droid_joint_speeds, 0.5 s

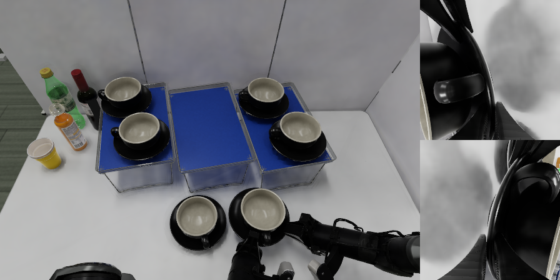R joints -9 93 -14 -80 -52 -74, 229 -176 83, 41 72 -57, 27 50 82, 6. L joints -85 117 -59 86 50 -44, 196 -87 83, 76 -27 -59, -56 19 -81, 6. Camera 1 8 732, 61 0 -79, 0 -100 0

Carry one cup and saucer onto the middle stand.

[0.83, -0.59, -0.17, 0.30, 0.63, 0.82, 1.00, 0.19, -0.68, 0.40, 0.01, -0.22, 0.41, 1.00]
